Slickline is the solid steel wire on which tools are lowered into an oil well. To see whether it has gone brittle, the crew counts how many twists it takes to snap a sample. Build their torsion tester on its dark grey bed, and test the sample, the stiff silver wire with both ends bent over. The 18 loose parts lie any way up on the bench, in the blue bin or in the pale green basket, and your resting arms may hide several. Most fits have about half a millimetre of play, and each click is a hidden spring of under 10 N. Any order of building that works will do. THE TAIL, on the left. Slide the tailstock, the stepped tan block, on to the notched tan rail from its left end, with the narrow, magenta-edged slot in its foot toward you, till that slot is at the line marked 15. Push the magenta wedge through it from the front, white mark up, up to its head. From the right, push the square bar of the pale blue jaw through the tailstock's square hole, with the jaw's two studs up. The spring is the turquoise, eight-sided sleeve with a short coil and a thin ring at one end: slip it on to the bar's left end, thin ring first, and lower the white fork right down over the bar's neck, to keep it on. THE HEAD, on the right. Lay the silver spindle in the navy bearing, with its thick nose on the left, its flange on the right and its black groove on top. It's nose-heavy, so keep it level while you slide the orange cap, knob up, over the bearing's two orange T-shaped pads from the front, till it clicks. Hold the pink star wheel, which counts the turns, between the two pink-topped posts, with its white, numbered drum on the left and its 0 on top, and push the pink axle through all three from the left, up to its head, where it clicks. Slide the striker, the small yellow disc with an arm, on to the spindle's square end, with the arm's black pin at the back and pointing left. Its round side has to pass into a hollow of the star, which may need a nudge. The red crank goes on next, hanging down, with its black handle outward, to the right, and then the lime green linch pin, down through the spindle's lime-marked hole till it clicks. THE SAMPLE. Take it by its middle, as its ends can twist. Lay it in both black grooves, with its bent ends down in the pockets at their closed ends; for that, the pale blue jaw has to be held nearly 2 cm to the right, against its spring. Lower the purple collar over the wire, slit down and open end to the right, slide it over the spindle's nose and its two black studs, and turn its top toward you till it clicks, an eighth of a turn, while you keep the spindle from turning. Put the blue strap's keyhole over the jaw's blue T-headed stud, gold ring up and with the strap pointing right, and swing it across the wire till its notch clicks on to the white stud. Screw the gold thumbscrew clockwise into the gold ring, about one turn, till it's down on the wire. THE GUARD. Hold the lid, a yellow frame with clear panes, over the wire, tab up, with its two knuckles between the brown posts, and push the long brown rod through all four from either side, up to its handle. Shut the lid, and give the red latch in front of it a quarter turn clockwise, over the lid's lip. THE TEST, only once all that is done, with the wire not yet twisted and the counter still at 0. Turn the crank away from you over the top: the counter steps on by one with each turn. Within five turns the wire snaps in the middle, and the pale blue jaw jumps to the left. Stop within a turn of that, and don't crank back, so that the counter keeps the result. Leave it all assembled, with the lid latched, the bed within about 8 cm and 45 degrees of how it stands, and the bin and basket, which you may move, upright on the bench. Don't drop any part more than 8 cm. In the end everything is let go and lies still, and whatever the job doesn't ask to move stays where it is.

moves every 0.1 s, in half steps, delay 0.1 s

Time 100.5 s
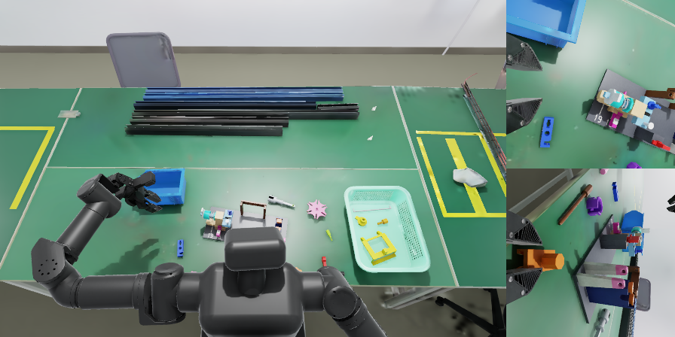C557 R552841329430527566568497574029e597759245 L400789388541591510525499403035e367715298

R500500500500500500472
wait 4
R500480500 L508500499504506501500
R500462500 L516498500508512503500
R497438506 L528498498513520506500
R494424513500502498490 L536498497517524508500
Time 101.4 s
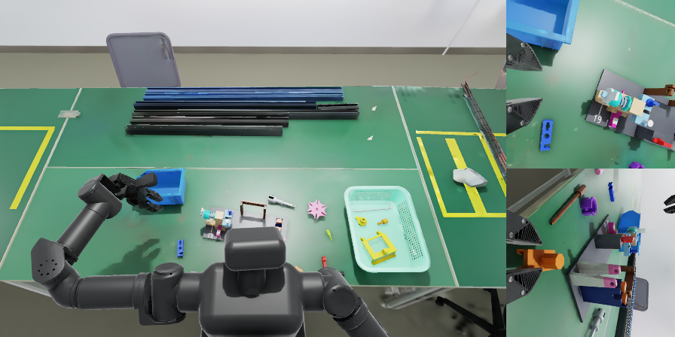C557 R551835330430526566568496573029e599754243 L402789389540591512520504402035e367714297

R484398530504506498490 L550496496521532507500
R475384540503508496490 L554496495523536509500
R466374549503508496490 L558496495523538509500
R464376551505508493490 L560496494524538511500
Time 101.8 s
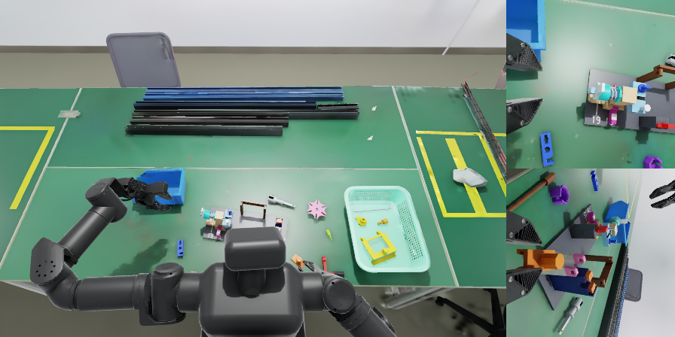C557 R548815338434527570572493570029e605740239 L412787389538591518496521402035e367713296

R458386564507512493490e493456475 L560494496526540511500
R453396577507514493490e485486480 L562494494525540509500
R446422598511518493490 L560496494523538509500
R438446611513520490490 L562496494523540509500
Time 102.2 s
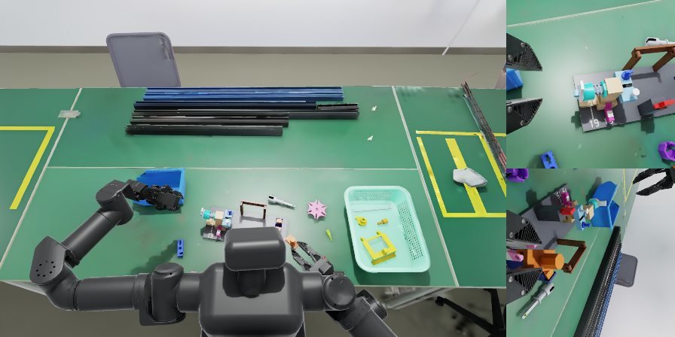C557 R540796352443528577577486562029e604735236 L423785390536590525468537413035e367713296

R430466618513518490490 L564494498525540509500
R427474620515518492490 L562492498525538509500
R432480612515516492490 L556492497523534507500
R436480599513514494490 L552492497521532505500
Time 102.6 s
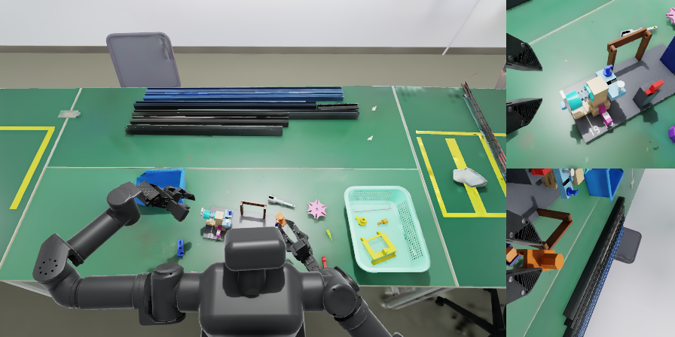C557 R528792374458527587584474549029e600756246 L435784390537588531443548433035e367715298

R450482581512512496490 L544494498517528506500
R458488566508510497490 L542494499515524506500
R470492548506508497490 L538494499515522506500
R477492537504506499490 L536494497515522504500
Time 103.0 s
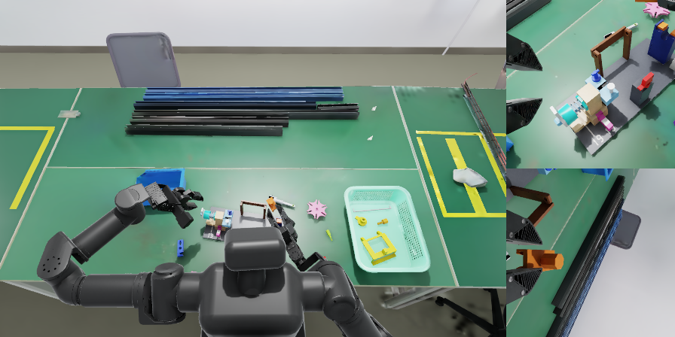C557 R519791389466523591586468540029e590774259 L443783390539585534430552451035e367719301

R487498524 L548492498521530505500
R492498515502502500490 L561490500525540509500
R497500508 L578488498532550510500
L585486501536554514500e514524547
